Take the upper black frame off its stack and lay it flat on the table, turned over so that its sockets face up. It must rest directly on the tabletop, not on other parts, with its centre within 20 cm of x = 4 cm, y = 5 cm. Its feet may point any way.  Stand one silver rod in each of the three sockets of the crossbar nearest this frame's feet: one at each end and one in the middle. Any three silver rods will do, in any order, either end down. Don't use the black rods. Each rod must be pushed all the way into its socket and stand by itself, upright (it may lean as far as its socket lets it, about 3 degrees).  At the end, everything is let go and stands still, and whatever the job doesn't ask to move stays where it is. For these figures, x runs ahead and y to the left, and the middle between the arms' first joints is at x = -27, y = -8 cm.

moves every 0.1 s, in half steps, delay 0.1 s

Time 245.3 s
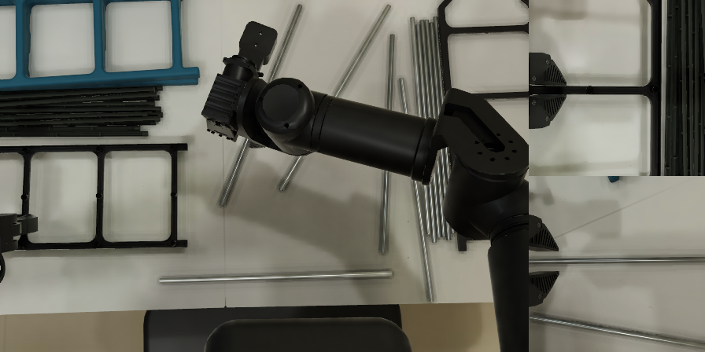C580 R493778315500600500593500464025e564687278 L397784277499598520600500502011e375665204

L508512483
L510510483
L510510485
L510512483494498497490
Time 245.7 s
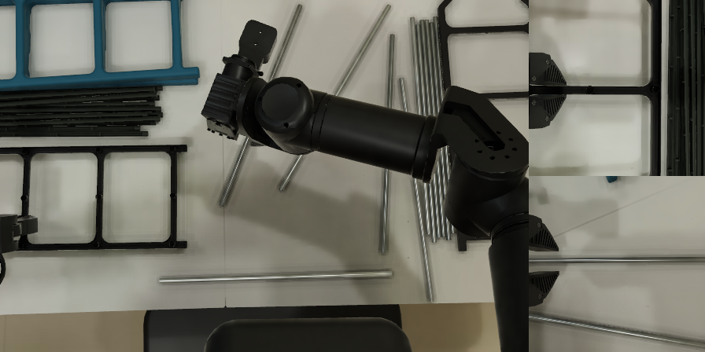C580 R493778315500600501593500465025e564686278 L397785276499598519600500503011e375665204

L505508491
L500504496
hold
hold
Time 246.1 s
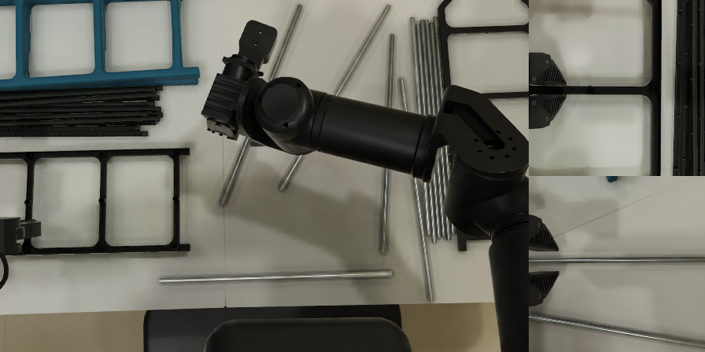C580 R493778315500600501593500465025e564686278 L398786275500598518600500503011e375665205

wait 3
R493512489
R487524476498502502500
R489548477
R494564483
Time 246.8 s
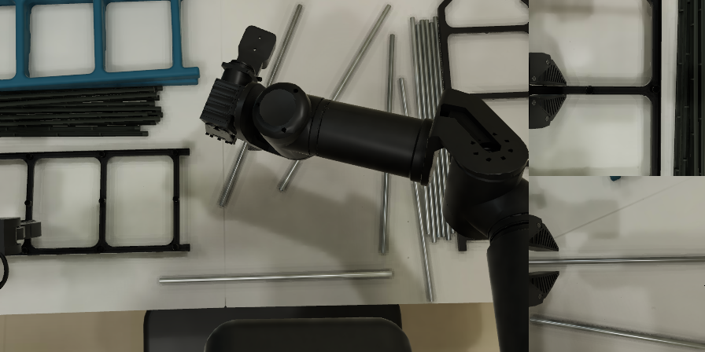C580 R491782313499600500593501463025e563688277 L398786275500598518600499503011e375664205

R501562490
R499552492
R498532496
R500518496
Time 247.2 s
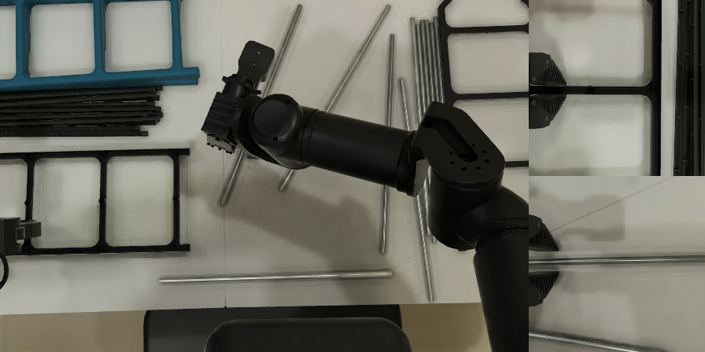C580 R492791312499600500593501463025e559691275 L398786275500598518600499503011e375664205

R498510498
R498510498
R498508498500498500476
R498506498500498500476
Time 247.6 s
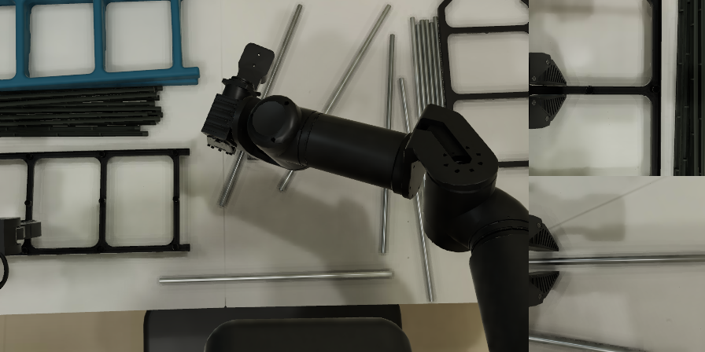C580 R491793312499600500593501463018e558691274 L398786275500598518600499503011e375664205

R500508496500498498483
R503508494498500498493
R503508494498500500493
R505508495500500500493
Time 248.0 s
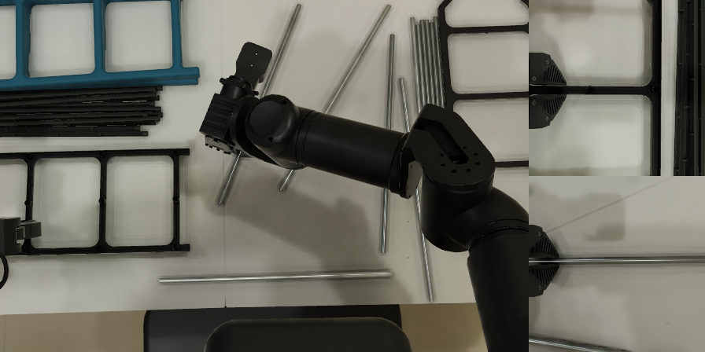C580 R491793312499600500593501464008e558691274 L398786275500598518600499503011e375664205

R503492494 L518500500
R503478494500498500493 L534500500
R500446498508490501493 L563500499
R500422504516484502493 L576500501
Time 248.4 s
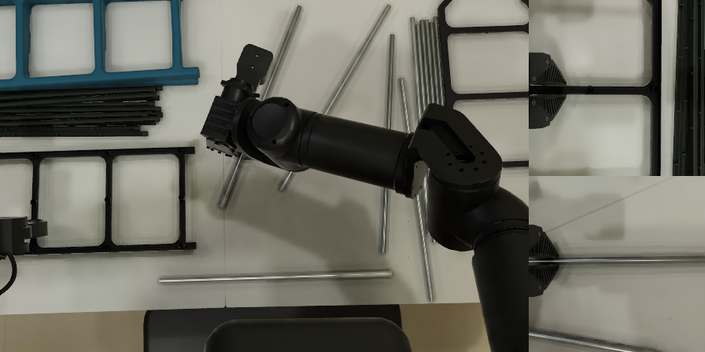C580 R492790311500600501594501465008e561691275 L402786276499598518600500504011e375664208

R498418504528474505493e567486510 L583500500
R498422502535466508493e574488505 L577502497
R499436494535462512493 L569504492
R500446496537462512493 L564506489
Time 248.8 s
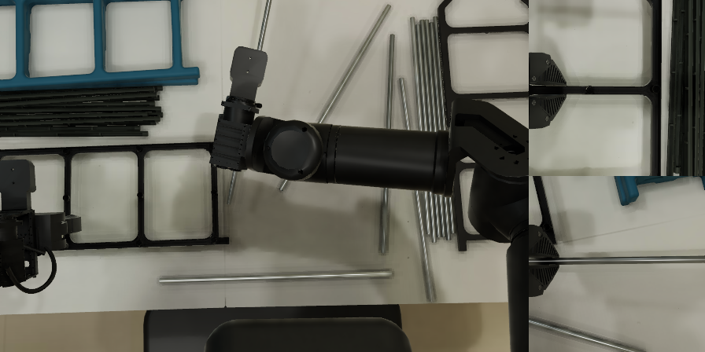C580 R491774312493598521598510485008e573688277 L417785277499598519600500504011e375661219

R504458496539462513493 L554510490
R503464494537462512493 L547512491
R505470495537462512493 L531518492
R505472495537462514493 L521522494
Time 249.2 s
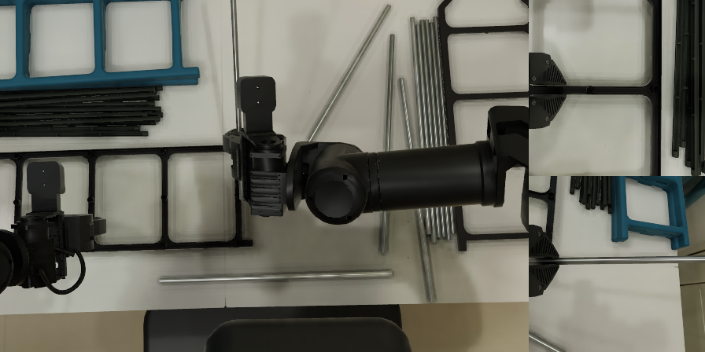C580 R490764313472585545596521520008e589685275 L427788277500598518600500504011e377660231

R507478491536462516493e570500468 L509520495
R507482493536462516493e569502464 L502514496
R509490489532464516493 L500508498500500500525
R509490491532464518493 L500504498500500500525
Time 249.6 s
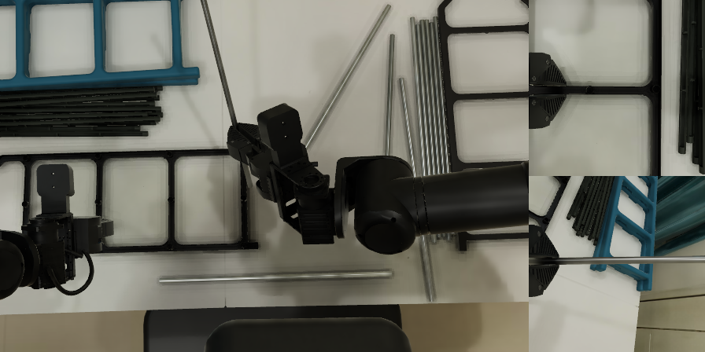C580 R490758312448566554582523552008e601684269 L428791276500598518600500504012e378660235

R509488495534464520493 L502502500500500500522
R511494495532466520493 L502502500500500500509
R512498497532466520493 L504480498502502500500
R512500499532466522493 L504460498
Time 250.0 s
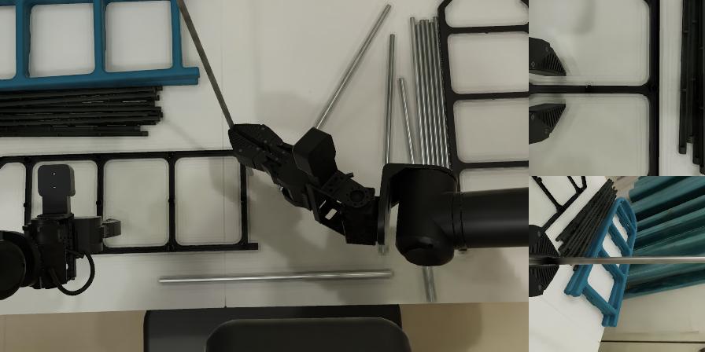C580 R489754311426544551564520574008e609684264 L428790276499598518600500503034e378661233

R512504499530466522493e506534468 L527436497511512495500
R510506497530466522493e489544473 L545422497519522490500
R510506503528470521493 L570434488526530485517
R504508502524472521493 L584446492534538484517
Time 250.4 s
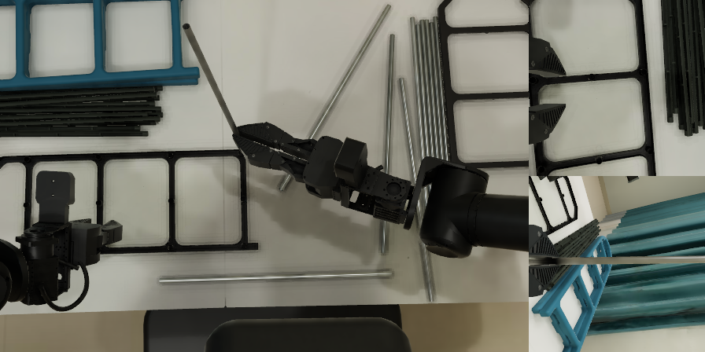C580 R490752310408517534536509593008e608691259 L435777276507595530599496488038e375662216

R502510502520476518493 L591468483534542484530
R502514502516478518493 L589482480532542484522
R502526502511486513493 L590498474530542483531
R500538504507492507493 L586506470530540483522e504522500
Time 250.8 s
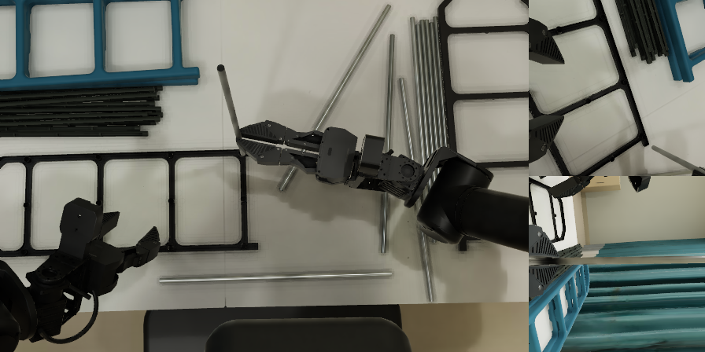C580 R491754310402501520520501598008e598701257 L453771274530582549590493456069e376667203

R498534500 L574518468528538487531e518558450
R498526504 L573518480528534487523
R500514502 L561518491522528488522
R498508502 L545520495517520490513
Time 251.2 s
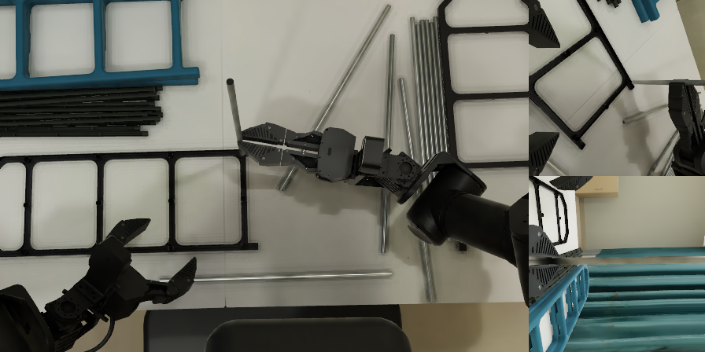C580 R491759309402501517517500598008e591706255 L466774269548571552576497435098e378675198

L529520497513514493507
L519522496508508497500
L508512501
L504504498
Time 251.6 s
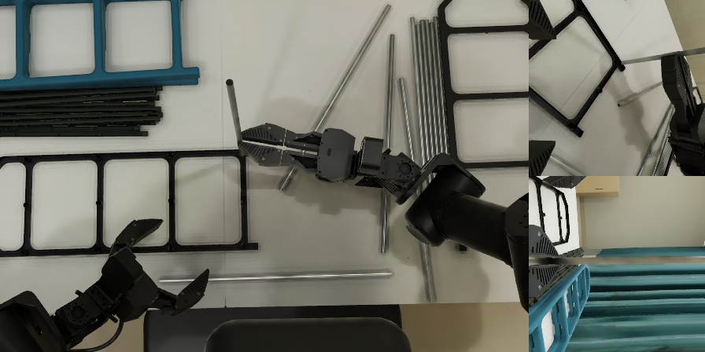C580 R491760310402501518518500598008e590707255 L472778269555564553569500428108e383683193

hold
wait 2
R500506502
R497510506
R498510504
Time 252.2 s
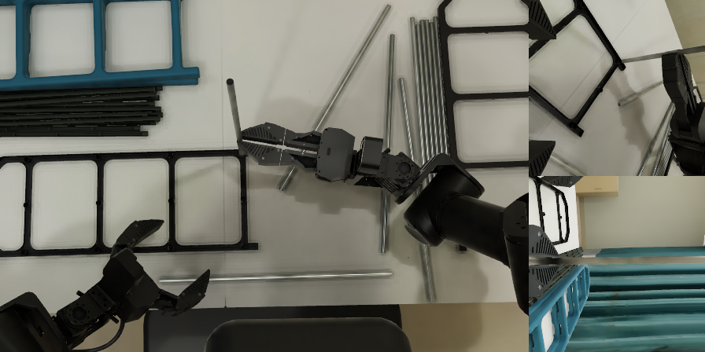C580 R490761310402500518518500598008e589707254 L472778269555564553569500428108e383684192

R498506502
R500504500
R500504500
hold
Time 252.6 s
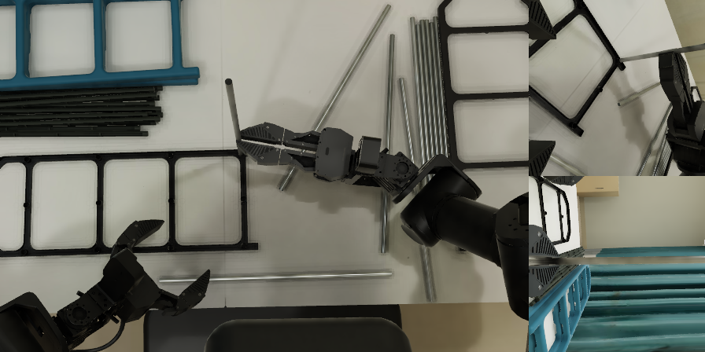C580 R490762310402500518518500598008e587708254 L472778269555564553569500428108e383684192

hold
hold
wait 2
R500500502
R500502502
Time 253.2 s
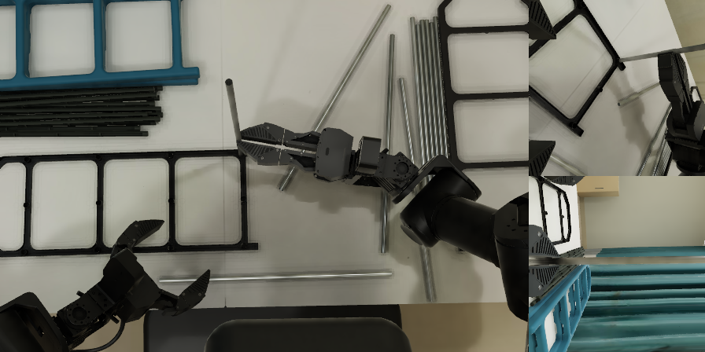C580 R490762310402500518518500598008e586709254 L472778269555564553569500428108e383684192

R500504500
R500506500
R500508500
R500510500
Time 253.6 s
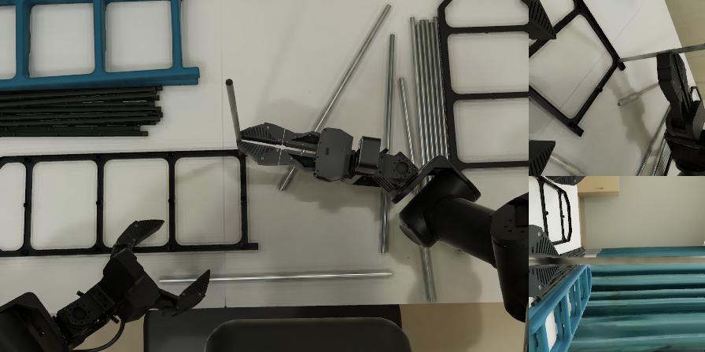C580 R490763310402500518518500598008e585709253 L472778269555564553569500428108e383684192

R500512500
R500508500
hold
hold
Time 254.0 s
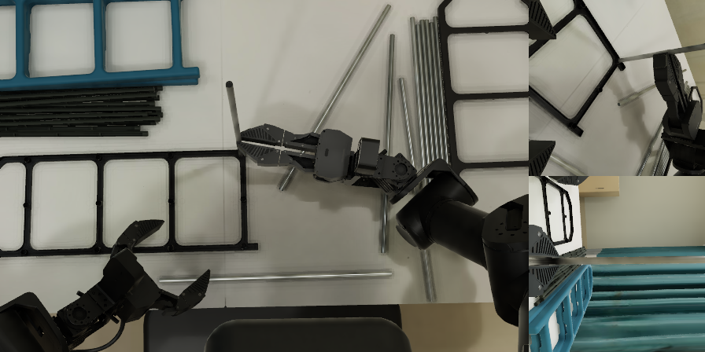C580 R490764310402500518518500598008e583711252 L472778269555564553569500428108e383684192

hold
R500504502
R500506500
R500506500
R500504500
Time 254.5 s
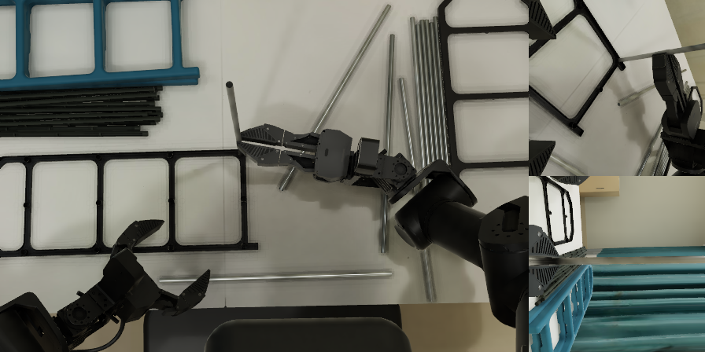C580 R490765310402500518518500598008e582711252 L472778269555564553569500428108e383684192

R500502500500500500519
R500502500500500500519
R500500500500500500517
R500498500500500500507
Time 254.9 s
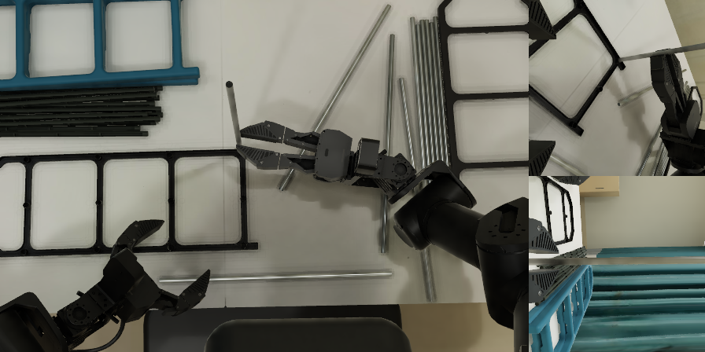C580 R490765311402500518518500598022e582711252 L472778269555564553569500428108e383684192

R519496496
R539496493
R565500479499500490500
R575504465498498480500
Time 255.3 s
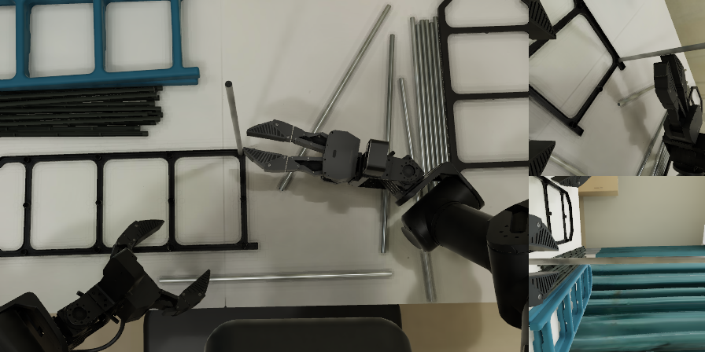C580 R496764309402501518518500598025e591706252 L472778269555564553569500428108e383684192

R577508447497494461500
R564506433496492449500
R555494430496492447500e630372491
R544494431496492447500e602390474
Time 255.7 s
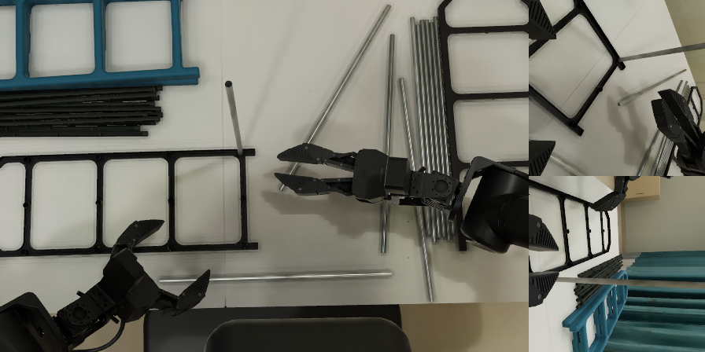C580 R509768296407535514514498599025e614688254 L472778269555564553569500428108e383684192

R536492434498494447500
R530490437498494447500
R528494433496492447500
R526496433496492447500
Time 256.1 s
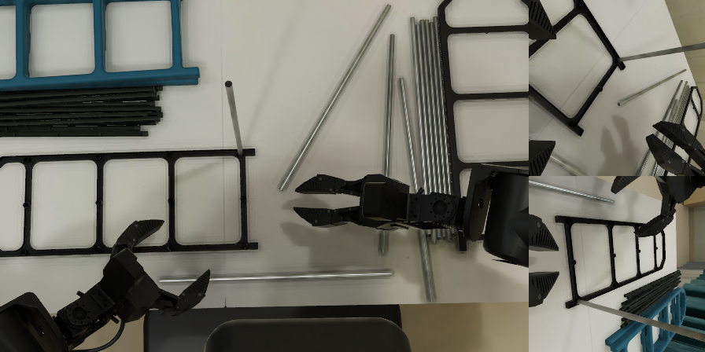C580 R517770282428569509509497600025e626672252 L472778269555564553569500428108e383684192

R522498432498492447500
R520500430498492447500
R514502431496490449500e440520567
R512504435496490449500e412542576
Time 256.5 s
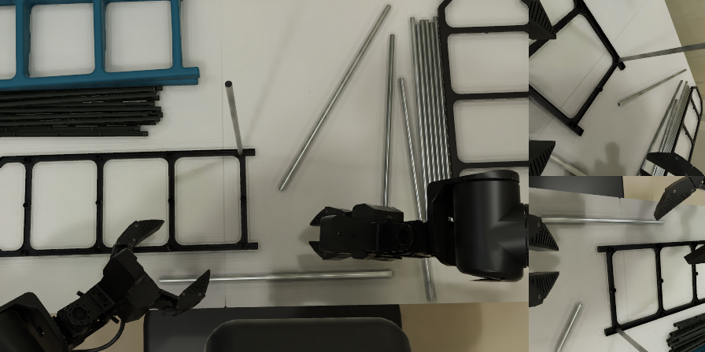C580 R525772269460592504504497600025e620670260 L472778269555564553569500428108e383684192

R505506440497490455500
R502508446497490459500
R505514460496494465500
R502516466497494471500
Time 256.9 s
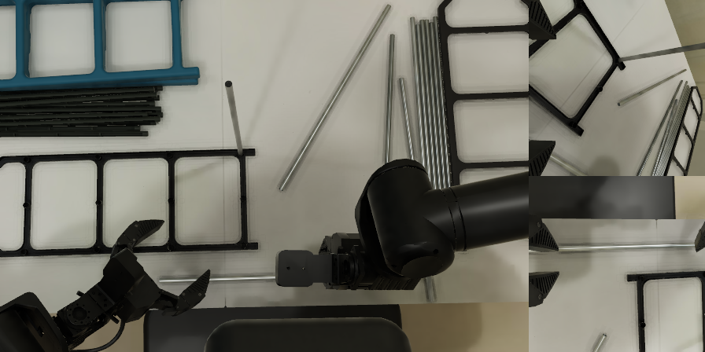C580 R527774259487599501500499600025e605677271 L472778269555564553569500428108e383684192

R505520476498496480500
R504522480497498488500
R505514491499500494500e478494514
R505506495e489488511
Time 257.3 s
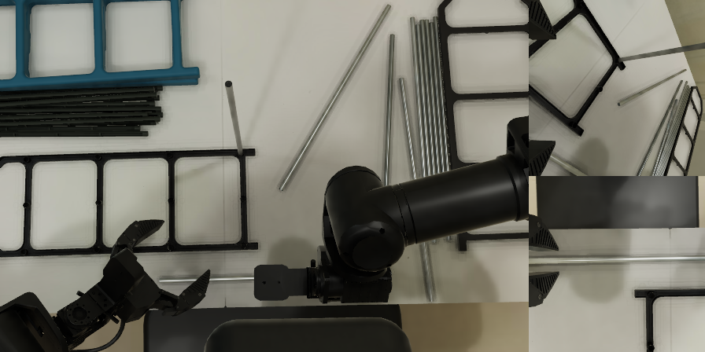C580 R527777255499600500498500600025e593682275 L472778269555564553569500428108e383684192

R504502502
hold
hold
hold
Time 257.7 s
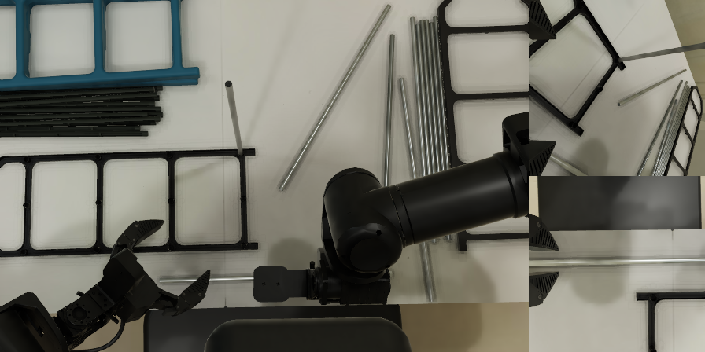C580 R528777254499600500498500600025e592681276 L472778269555564553569500428108e383684192

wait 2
R512514501500498498500
R524526505
R524546501
R516560498
R509558493e493516495
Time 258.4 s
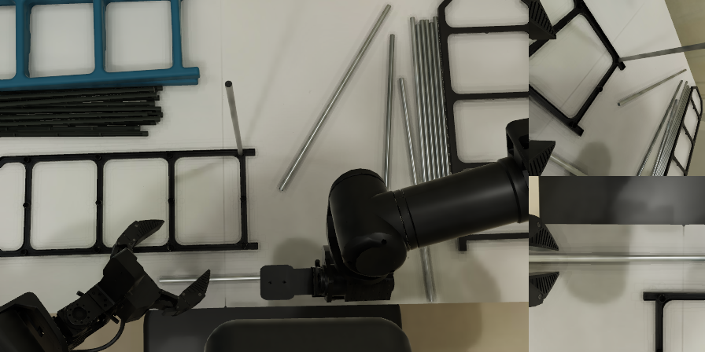C580 R530784256500600501496499600025e594682275 L472778269555564553569500428108e383684192

R505550493e490512497
R504530498
R504518498
R502510498
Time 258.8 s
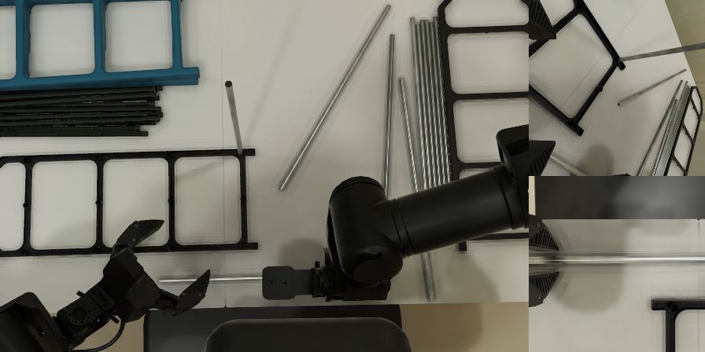C580 R531792255500600500497500600025e593684274 L472778269555564553569500428108e383684192

R500508496
R500506498498500500474
R500506498498500500474
R502506500500500500482
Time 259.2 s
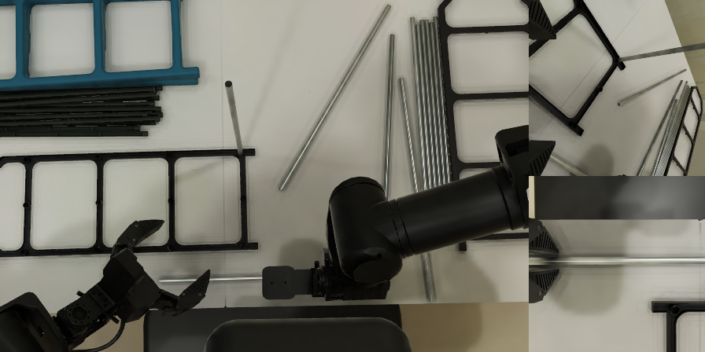C580 R530792255500600499496501600008e592685274 L472778269555564553569500428108e383684192

R500500500500500500493
R500500500500500500493
R502504502500500500493
hold
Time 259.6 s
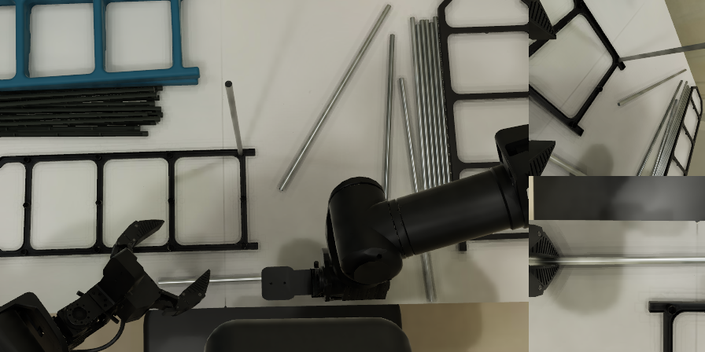C580 R530792255499600500496500600008e592684274 L472778269555564553569500428108e383684192

hold
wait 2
R508494497500502498493
R517484496
R549482498
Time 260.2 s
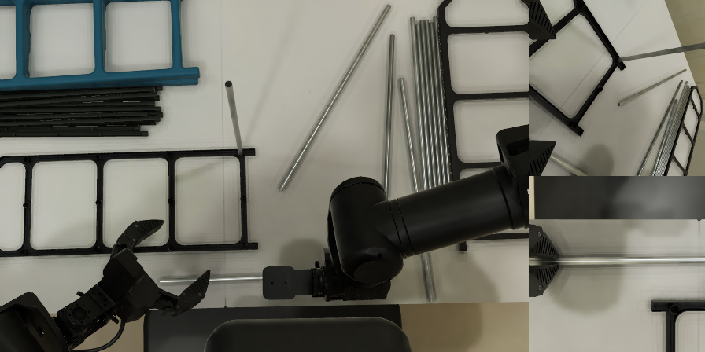C580 R531792255500600500497500600008e594684273 L472778269555564553569500428108e383684192

R576482505
R612478509
R628470509500502500493
R637460514502506500493
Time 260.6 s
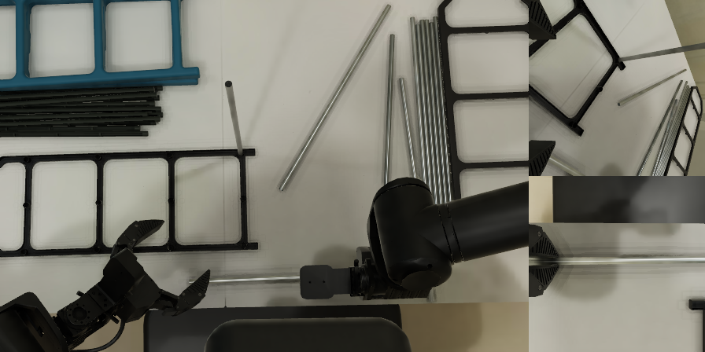C580 R551787256500600499496501600008e612673265 L472778269555564553569500428108e383684192

R635454518502506502493e630412390
R588434541502508516493e622410353
R544414558502512530493
R466420568507512545493
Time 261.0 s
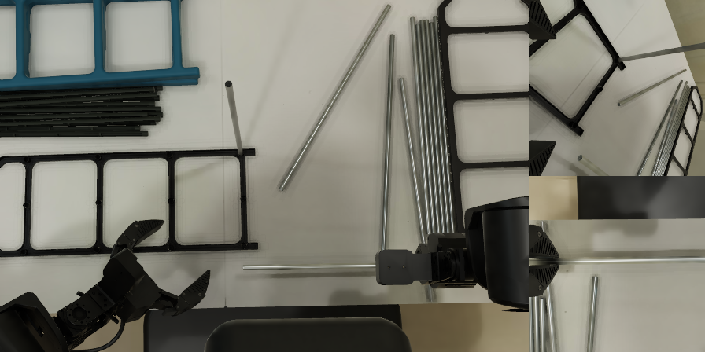C580 R568778261492600499499501600008e632660247 L472778269555564553569500428108e383684192

R410436564508514553493
R383450557507510557493
R383458555508510555493
R384468545506508555493
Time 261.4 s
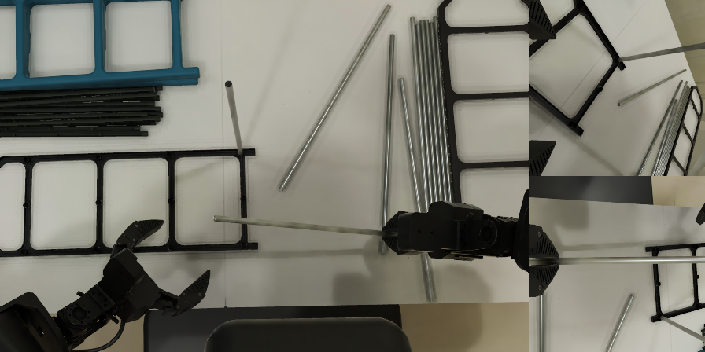C580 R546763274450586507509497600008e638656234 L472778269555564553569500428108e383684192

R383474537505506557493
R388482531505504557493
R391490523504504555493e460564566
R395494520504504555493e448586562
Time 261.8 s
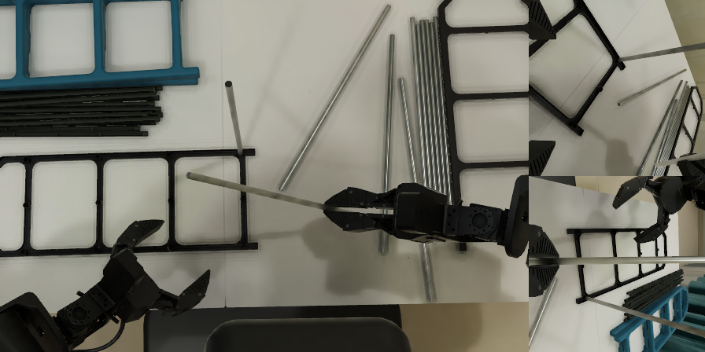C580 R522757282419558513513496599008e632664244 L472778269555564553569500428108e383684192

R393494520503504557493
R403502517504502553493
R412504516504502549493
R428510514503502541493
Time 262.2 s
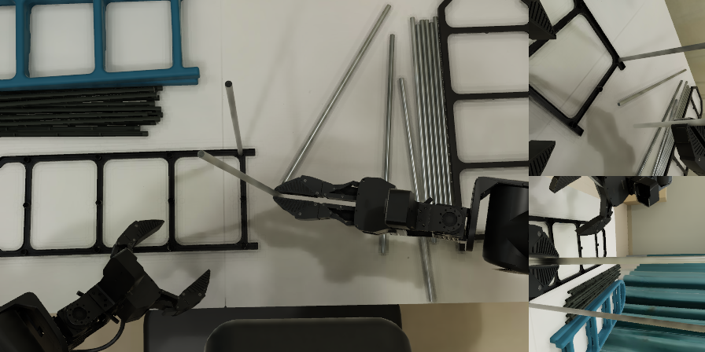C580 R502754287404522516516498599008e618683254 L472778269555564553569500428108e383684192

R438512511502502536493e417606488
R457522509501502526493e424590477
R469532508500504518493
R485532506501502508493
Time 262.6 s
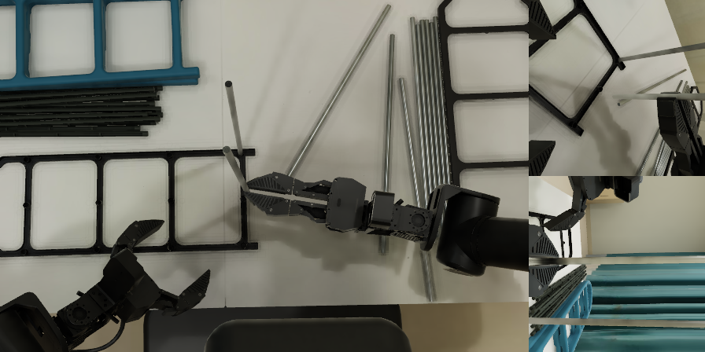C580 R493757289402502517517500598008e604699253 L472778269555564553569500428108e383684192

R494526501
R500516502
R498508502
R498502504
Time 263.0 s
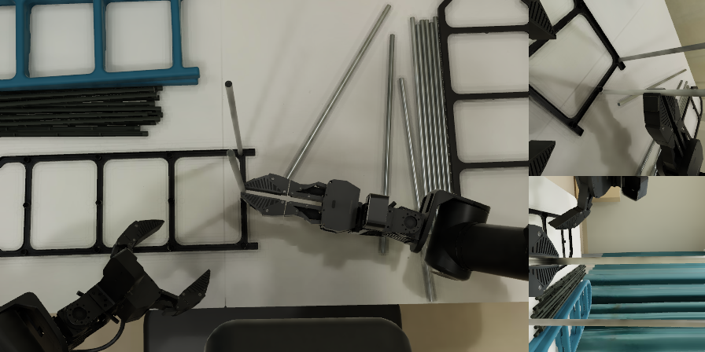C580 R492760289402501517517500598008e599704252 L472778269555564553569500428108e383684192

hold
R500498504
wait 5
R496502502
R492506503
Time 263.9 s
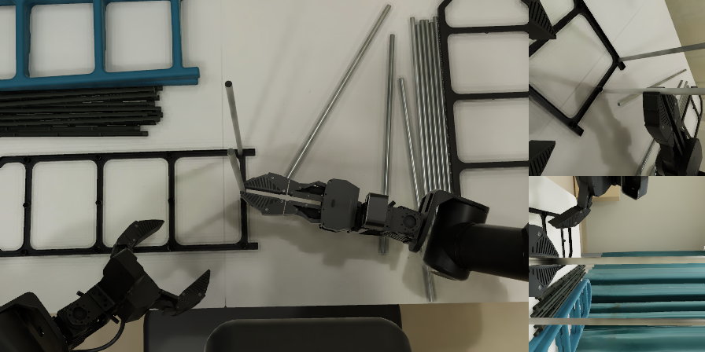C580 R492761289402501518518500598008e598705251 L472778269555564553569500428108e383684192

R492506503
R496504502
R500504500
hold
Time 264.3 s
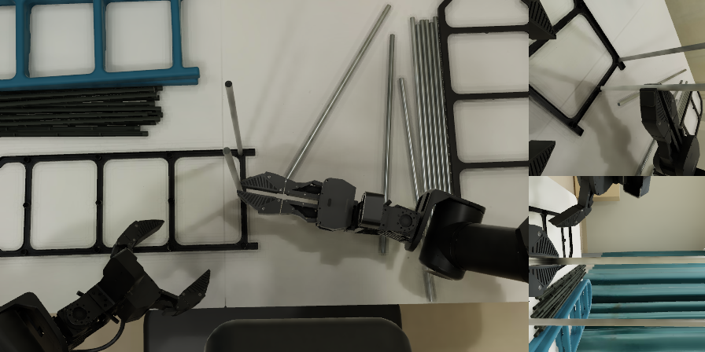C580 R491761290402501518518500598008e597706251 L472778269555564553569500428108e383684192

hold
hold
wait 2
R500502500
R502504500
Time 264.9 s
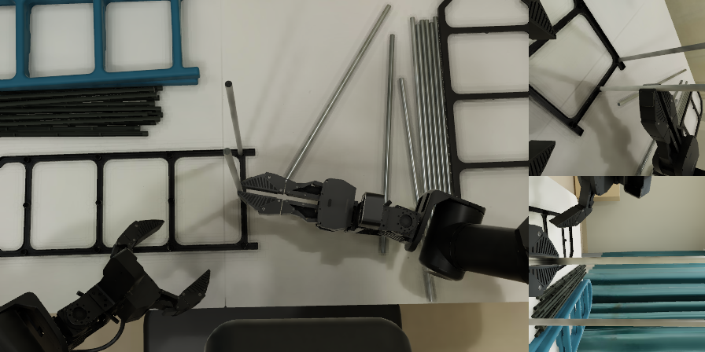C580 R491762289402501518518500598008e596706251 L472778269555564553569500428108e383684192

R502506500
R500506500
R500506500
R500506500
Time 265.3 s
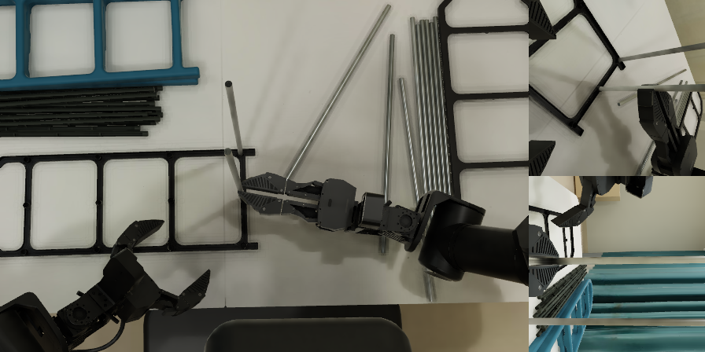C580 R491763289402501518518500598008e596707251 L472778269555564553569500428108e383684192

R500510500
R500512500
R500508500
hold
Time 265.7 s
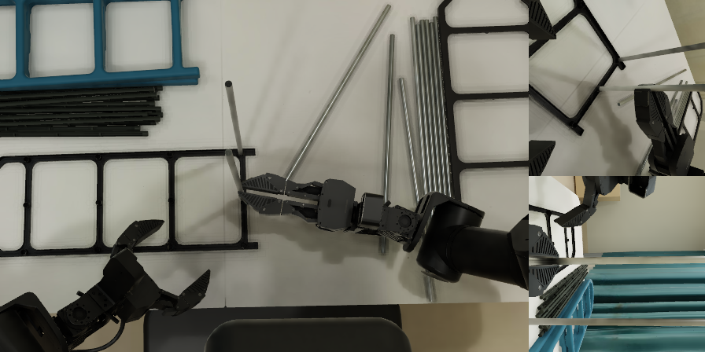C580 R491764290402501518518500598008e594708250 L472778269555564553569500428108e383684192

hold
hold
R500504500
R500508500
R500508500
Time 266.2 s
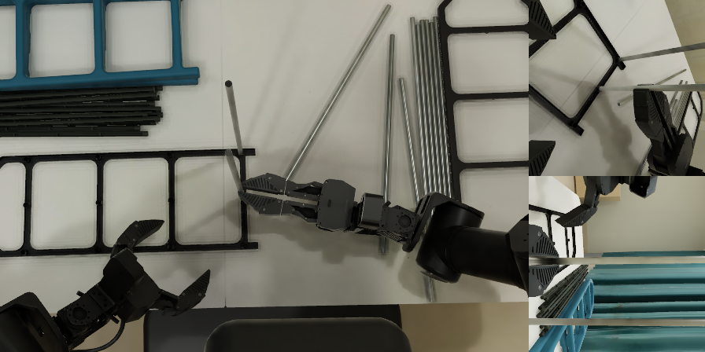C580 R491765290402501518518500598008e594708250 L472778269555564553569500428108e383684192

R500506500
R500504498500500500519
R500502498500500500519
R500502498498500500516
